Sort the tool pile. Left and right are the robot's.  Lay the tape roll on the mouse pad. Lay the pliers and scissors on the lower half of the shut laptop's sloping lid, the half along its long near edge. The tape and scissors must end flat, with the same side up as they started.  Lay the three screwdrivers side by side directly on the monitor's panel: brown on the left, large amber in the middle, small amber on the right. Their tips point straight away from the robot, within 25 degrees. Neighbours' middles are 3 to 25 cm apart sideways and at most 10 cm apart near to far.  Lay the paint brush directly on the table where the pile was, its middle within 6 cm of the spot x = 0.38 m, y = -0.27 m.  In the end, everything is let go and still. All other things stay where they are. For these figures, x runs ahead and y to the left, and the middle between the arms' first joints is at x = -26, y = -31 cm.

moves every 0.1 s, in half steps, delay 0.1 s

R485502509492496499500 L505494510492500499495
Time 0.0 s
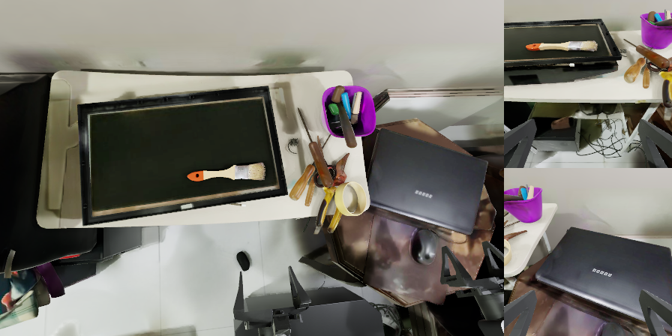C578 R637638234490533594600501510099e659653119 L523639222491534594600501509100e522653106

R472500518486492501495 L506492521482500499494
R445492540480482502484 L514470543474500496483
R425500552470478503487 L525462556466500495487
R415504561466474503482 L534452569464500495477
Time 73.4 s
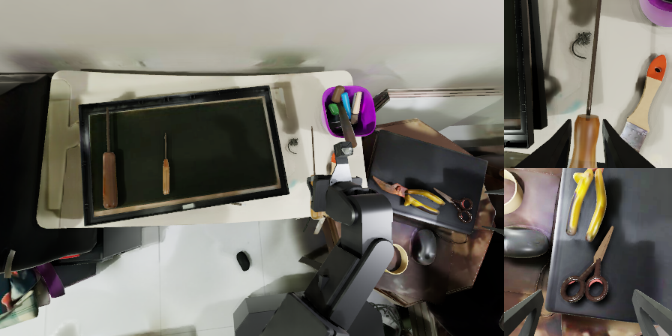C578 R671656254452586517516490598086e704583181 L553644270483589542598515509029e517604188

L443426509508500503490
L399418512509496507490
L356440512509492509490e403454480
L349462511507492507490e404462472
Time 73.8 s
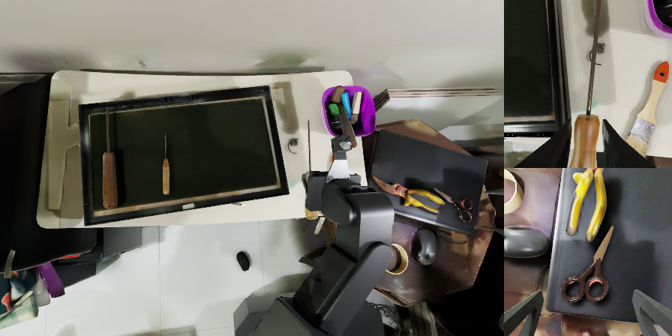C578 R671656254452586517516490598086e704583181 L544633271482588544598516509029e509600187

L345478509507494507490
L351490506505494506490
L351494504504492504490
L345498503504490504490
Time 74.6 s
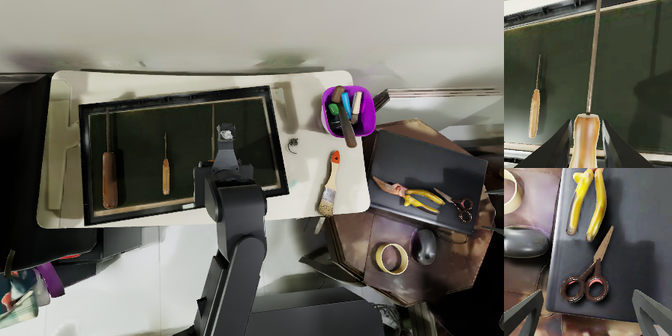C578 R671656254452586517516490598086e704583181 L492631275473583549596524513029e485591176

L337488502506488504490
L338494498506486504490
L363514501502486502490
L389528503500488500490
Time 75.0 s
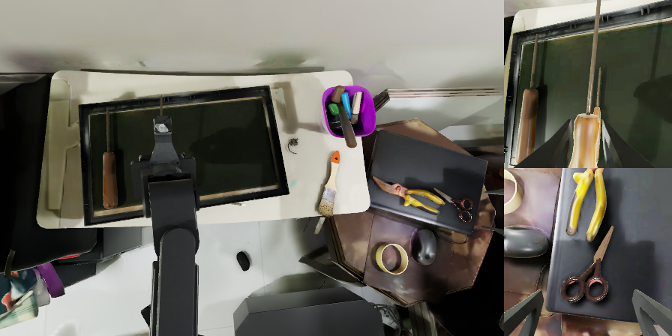C578 R671656254452586517516490598086e704583181 L466630277469580552595527516029e481586175

L433542504498490500490
L481550510498494498490
L509544511
L506528504
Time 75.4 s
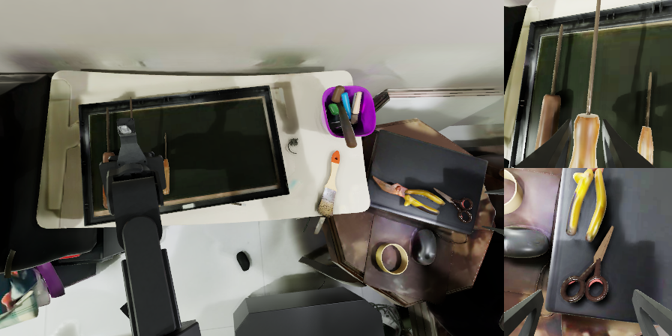C578 R671656254452586517516490598086e704583181 L455638279468580551595525521029e485582179

L490518497
L486518497
L494510500
L504504502
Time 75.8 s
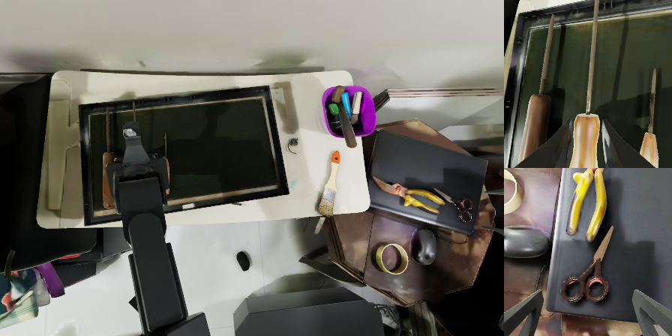C578 R671656254452586517516490598086e704583181 L454642279467580551594525522029e488583182

L504502502498500502519
L504502500498500502519
L504500502500502502514e500506498
L502498502
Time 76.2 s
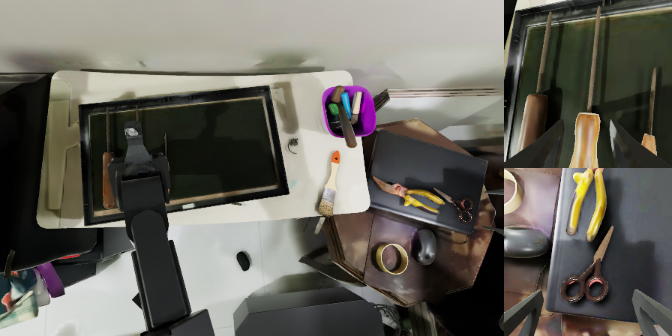C578 R671656254452586517516490598086e704583181 L454643279466580549594527521045e489582183

L506500502
L506500502
hold
L503484490
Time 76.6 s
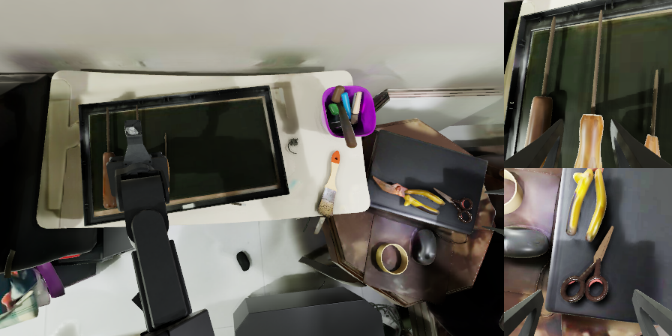C578 R671656254452586517516490598086e704583181 L454642279465579550594528521046e488583182

L504466480
L493434461
L475412442
L467406435506502500500
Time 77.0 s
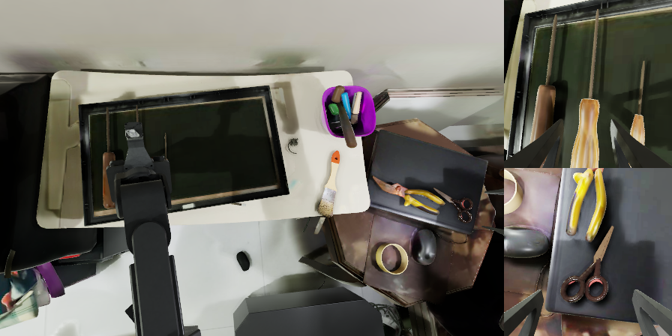C578 R671656254452586517516490598086e704583181 L455635274466581548594527521046e481586174

L471414437506504500500
L478440452506504500500
L477462460
L486484477
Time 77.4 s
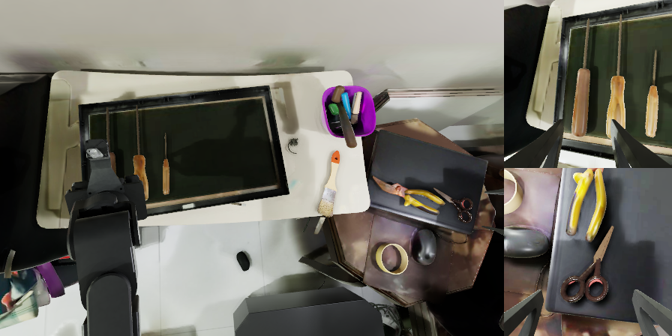C578 R671656254452586517516490598086e704583181 L450621264466580550594527520046e469584162

L493496487
L495500492
L495502492
L493500491
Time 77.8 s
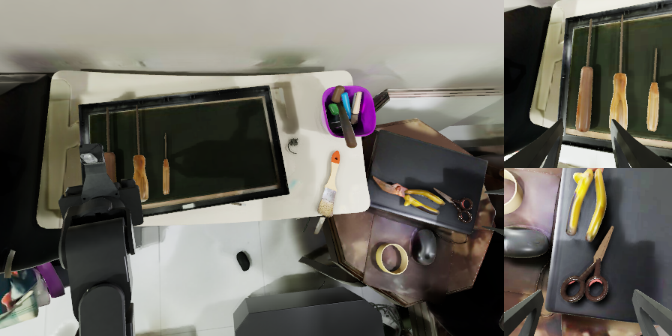C578 R671656254452586517516490598086e704583181 L450620263467579551594527520046e467584160

L493502491
L493500491
L493502491
L493500491
L493502491
L493500491
L493500491
L493502491
L493502491
L491502491
L491500491
L491500491
L491500491
L491500491
L491500491
L491500491
L493500493
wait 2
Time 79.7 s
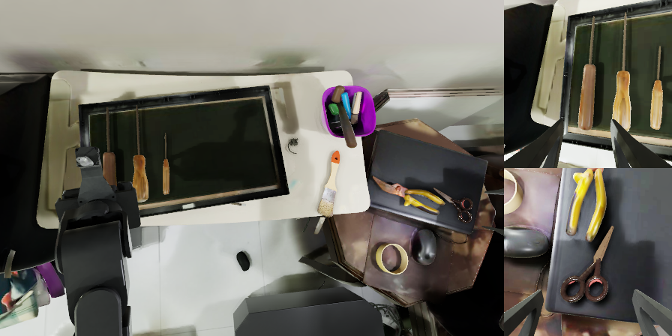C578 R671656254452586517516490598086e704583181 L448620262466579551594527520046e467584159

hold
hold
hold
hold
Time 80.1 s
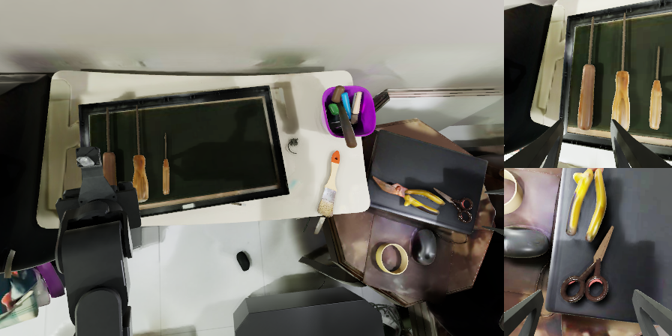C578 R671656254452586517516490598086e704583181 L449620262467579551594527520046e467584159

hold
hold
hold
hold
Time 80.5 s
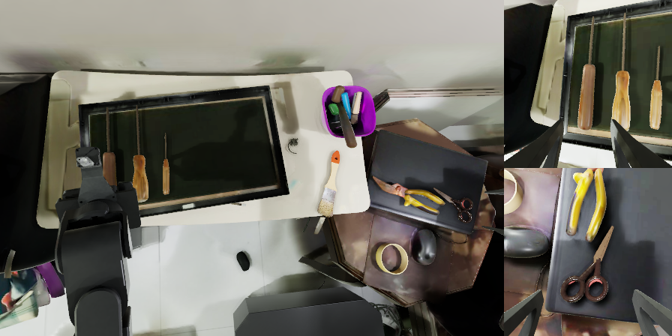C578 R671656254452586517516490598086e704583181 L449620261466579551594527520046e467584159

hold
hold
hold
hold
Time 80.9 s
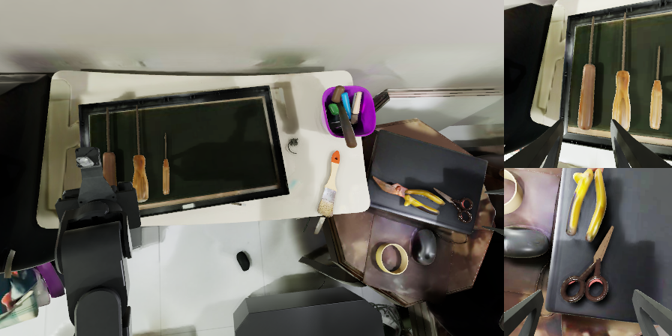C578 R671656254452586517516490598086e704583181 L448620261466579551594527520046e467584159

done
